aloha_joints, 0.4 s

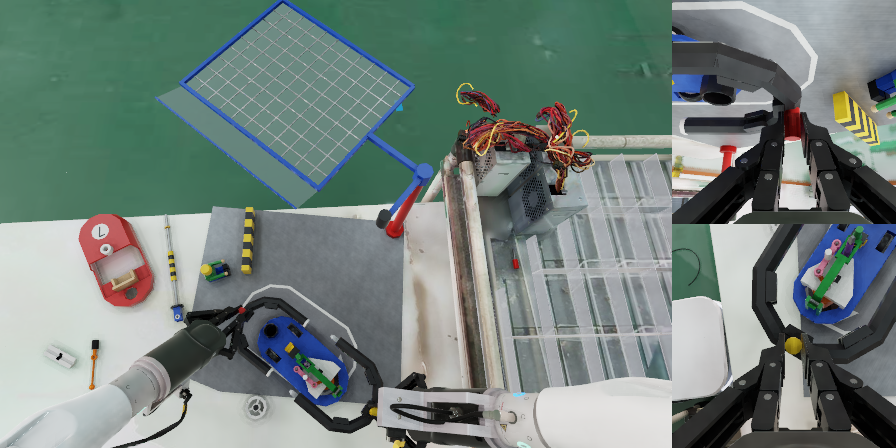R joints 114 -52 -102 66 -57 -65 25, 388 -73 176, -5 53 -85, 99 -8 -11, 13. L joints -89 49 91 -70 92 21 108, 557 187 75, 53 -37 -77, 57 82 -1, 13. Camera 447 23 918, 34 -3 -94, 3 -100 4
[-1.547, 0.862, 1.594, -1.218, 1.603, 0.361, 1.882, 0.13, 1.995, -0.900, -1.780, 1.145, -0.993, -1.141, 0.433, 0.13]

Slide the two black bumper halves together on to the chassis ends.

[-1.548, 0.863, 1.592, -1.219, 1.602, 0.360, 1.881, 0.00, 1.891, -0.949, -1.789, 1.130, -1.046, -1.021, 0.382, 0.00]
